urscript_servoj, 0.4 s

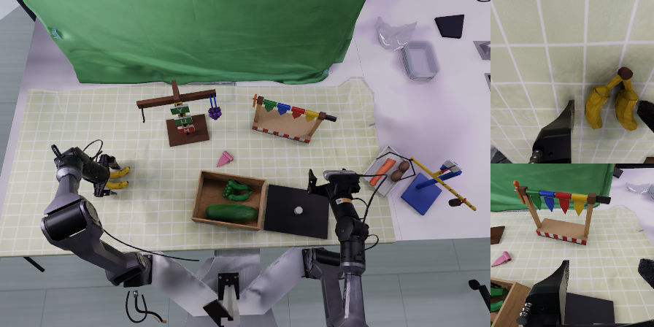R joints -15 45 -27 22 20 -30, 257 -311 194, 82 0 -57, 0 -100 -1, 98. L joints 24 106 -63 -9 58 -57, 294 400 19, -2 -20 -98, 100 -4 -2, 86. Camera 22 1 1045, 30 -7 -95, -4 -100 6
servoj([-0.2689, 0.7819, -0.4770, 0.3810, 0.3426, -0.5246]) # right
rq_move(2) # right
servoj([0.4108, 1.8566, -1.1018, -0.1550, 1.0067, -0.9893]) # left
rq_move(32) # left

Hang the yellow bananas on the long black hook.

rq_move(0) # right
servoj([0.4066, 1.8570, -1.0977, -0.1674, 0.9960, -0.9756]) # left
rq_move(31) # left
